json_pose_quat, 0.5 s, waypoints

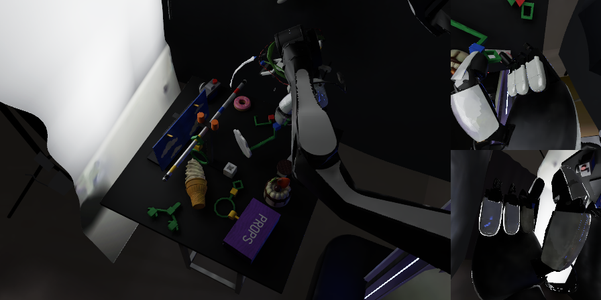R 495 -414 233, 16 46 -87, -95 30 -1, 17, tips 36 92 69, 38 50 74, 22 74 7, 37 72 -7, 50 71 -23. L 352 -133 93, 14 63 -76, -50 -62 -60, 22, tips 25 -94 77, 25 -45 78, 19 -76 9, 34 -74 0, 49 -77 -18. Camera 273 443 832, 21 -50 -84, -92 -40 0
{"right": {"position": [0.495, -0.414, 0.233], "rotation": [0.207, -0.572, 0.780, 0.146], "gripper": 0.017, "thumb": [0.036, 0.092, 0.069], "index": [0.038, 0.050, 0.074], "middle": [0.022, 0.074, 0.007], "ring": [0.037, 0.072, -0.007], "little": [0.050, 0.071, -0.023]}, "left": {"position": [0.352, -0.133, 0.093], "rotation": [0.343, -0.899, 0.271, 0.024], "gripper": 0.022, "thumb": [0.025, -0.094, 0.077], "index": [0.025, -0.045, 0.078], "middle": [0.019, -0.076, 0.009], "ring": [0.034, -0.074, 0.000], "little": [0.049, -0.077, -0.018]}}

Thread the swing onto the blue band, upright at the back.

{"right": {"position": [0.495, -0.415, 0.233], "rotation": [0.205, -0.572, 0.781, 0.148], "gripper": 0.021, "thumb": [0.036, 0.091, 0.069], "index": [0.038, 0.051, 0.074]}, "left": {"position": [0.365, -0.148, 0.119], "rotation": [0.255, -0.955, 0.127, 0.089], "gripper": 0.007}}
